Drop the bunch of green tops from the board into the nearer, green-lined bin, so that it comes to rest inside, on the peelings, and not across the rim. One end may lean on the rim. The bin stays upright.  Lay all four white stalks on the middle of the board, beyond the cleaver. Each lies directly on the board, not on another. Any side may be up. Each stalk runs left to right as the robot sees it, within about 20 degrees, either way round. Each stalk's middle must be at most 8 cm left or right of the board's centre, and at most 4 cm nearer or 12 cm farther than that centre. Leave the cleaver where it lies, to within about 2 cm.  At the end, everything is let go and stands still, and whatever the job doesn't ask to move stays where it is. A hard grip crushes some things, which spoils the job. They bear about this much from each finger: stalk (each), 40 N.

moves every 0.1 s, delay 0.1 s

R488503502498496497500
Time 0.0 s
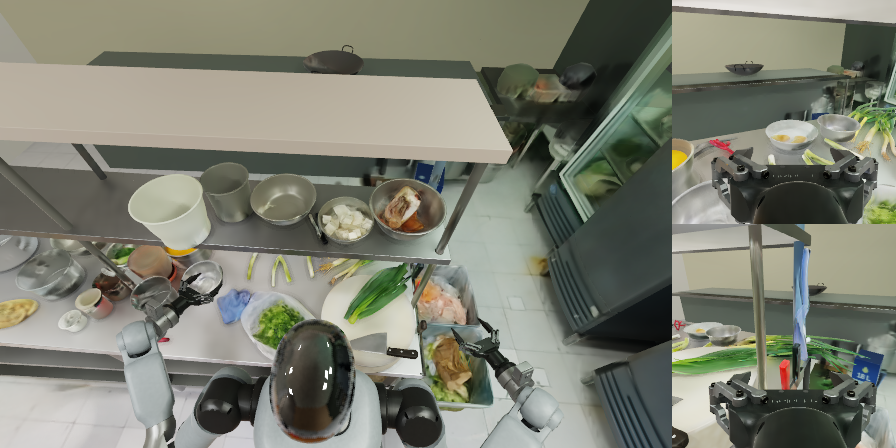C550 R607753349465524591593499536102e574763224 L387752394542526587590500457102e385766253

R476506504495492494500
R466508506494489491500e521472482
R463509507494488491500e525466480
R471509504494491493500
R472507505495491493500
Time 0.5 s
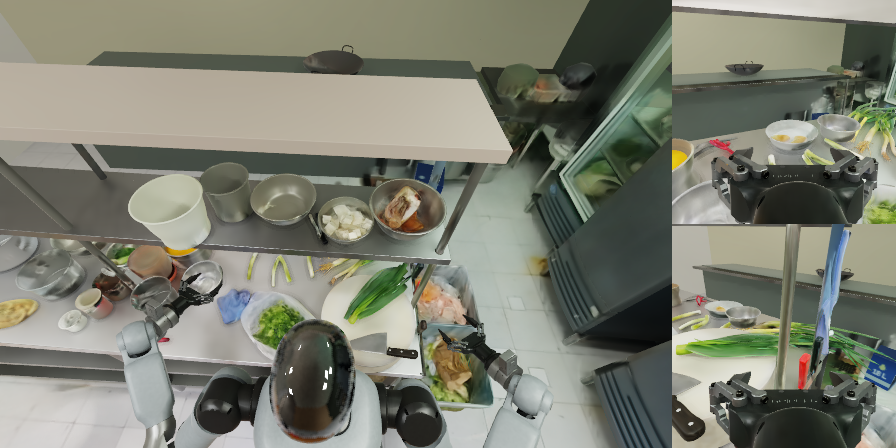C550 R595756351456535583587492549102e582755219 L387752394542526587590500457102e385766253

R468509506494489491500
R474506505495491493500e525474496
R474505505496490492500e528471498
R468510504494487489500
R476506504496491493500
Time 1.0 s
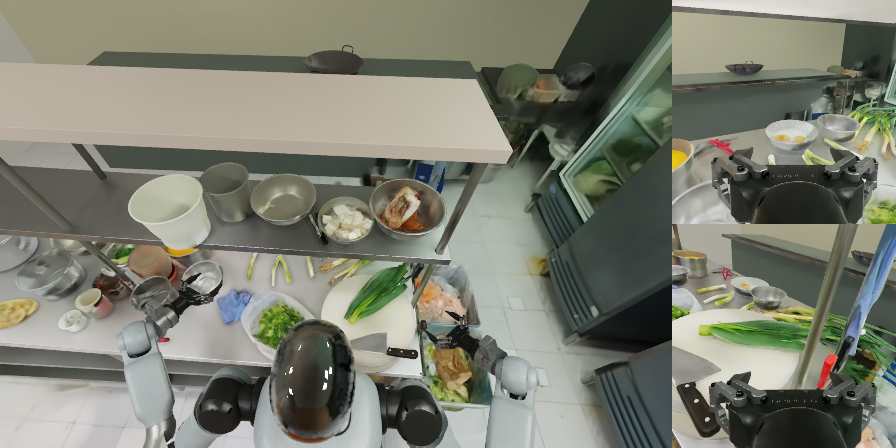C550 R583760353450548572576485564102e593745220 L387752394542526587590500457102e385766253

R476505504497491493500
R472508506495488490500e533475515
R465508507495485487500e542469523
R466509506495485487500
R468509505496485487500
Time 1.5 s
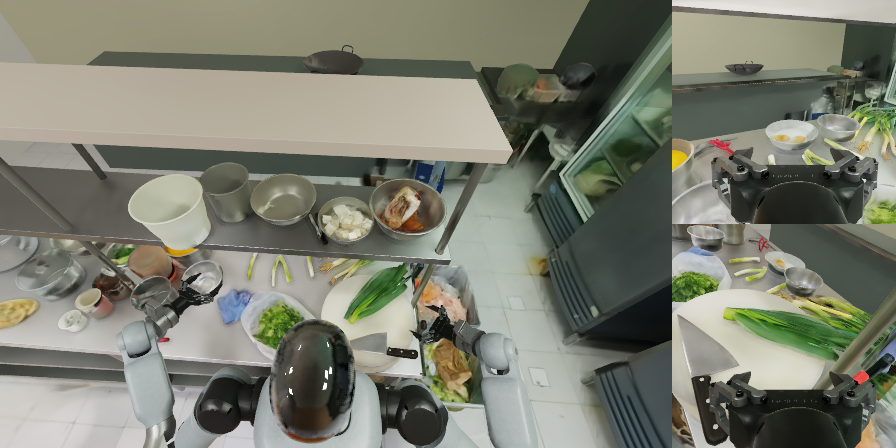C550 R570763356447563557558478579102e609734229 L387752394542526587590500457102e385766253

R470508506497485487500
R471507507497485487500
R472507507498485487500
R474506506499485487500
R475506505499485487500e524456551
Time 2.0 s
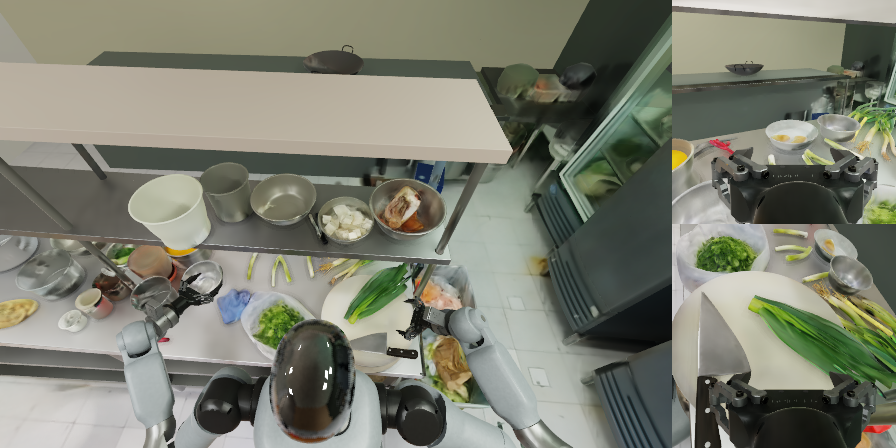C550 R556766359450577540530471591102e625718250 L387752394542526587590500457102e385766253

R477506506499485487500e519453555
R477506505499485487500
R478506506499485487500
R478505506498485486500
R480504505498486486500
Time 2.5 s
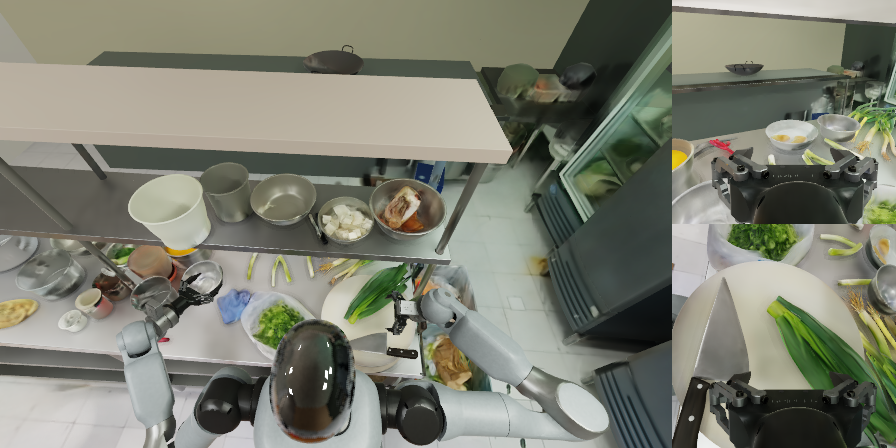C550 R545769363460588528498469595102e631697277 L387752394542526587590500457102e385766253

R481503505499486487500
R482502506499486487500e480453557
R483502506498486486500e473450557
R487501506498486485500
R487501504498487486500
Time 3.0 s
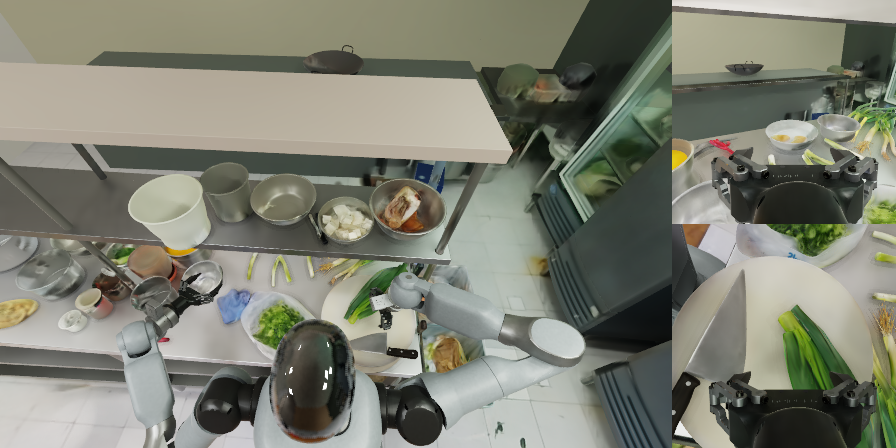C550 R535770365477596517468476592102e622675307 L387752394542526587590500457102e385766253

R487499505499487486500
R487499505499487486500e456460539
R488499505499487486500e451459535
R492498505499488486500
R495499502499492491500
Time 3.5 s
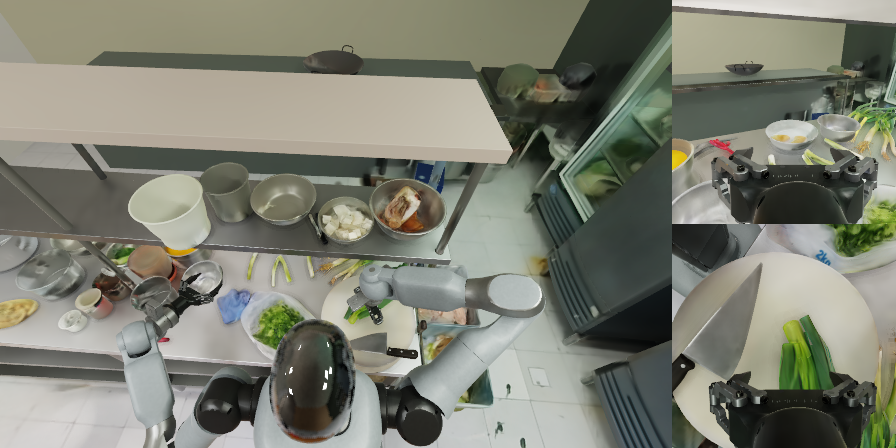C550 R529769367498599511443490582102e602657326 L387752394542526587590500457102e385766253

R495498503500493492500
R495498503500492492500e465477511
R493498503500492491500e461474510
R498498503501496494500
R497499502500495494500
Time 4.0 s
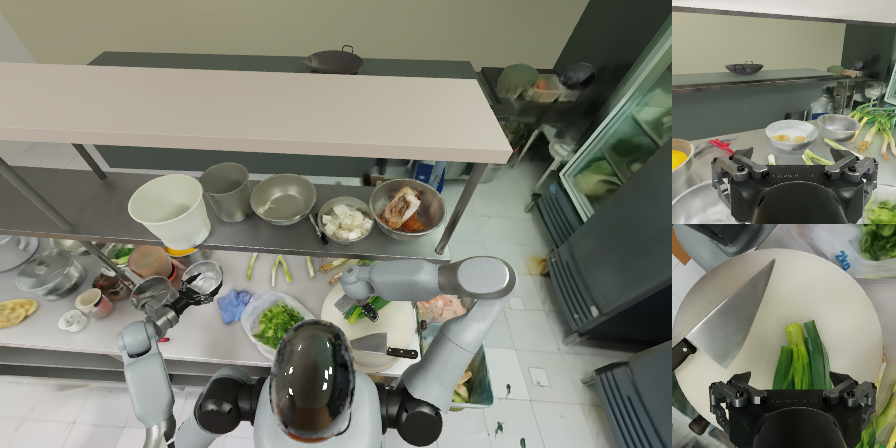C550 R526769368511599511432499574102e585647333 L387752394542526587590500457102e385766253

R497498502500493492500e467484506
R495498502500491490500e460482507
R498498502500495494500
R499499502
R500499502
